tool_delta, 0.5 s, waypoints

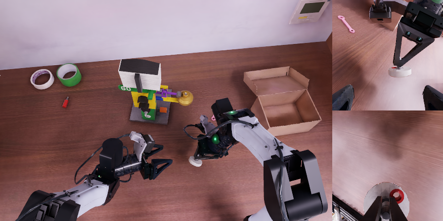R 91 840 267, -52 84 -16, 84 53 11, 9. L -22 796 258, 90 28 34, 43 -42 -80, 67. Camera 919, -2 88 47, 100 2 0

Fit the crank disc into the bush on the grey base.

R520479481540478580491 L506506522496500499501
